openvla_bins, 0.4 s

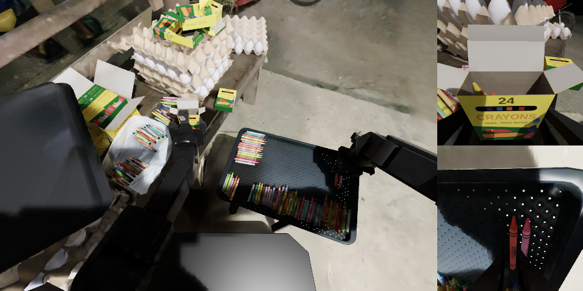R 417 90 669, -7 54 84, 92 35 -14, 14. L -101 -88 675, -3 -72 69, 100 -2 2, 70. Base. Camera 596, 1 -50 -86

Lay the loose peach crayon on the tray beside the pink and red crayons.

117 126 121 126 128 130 34 128 128 128 128 128 128 164 128 128 128
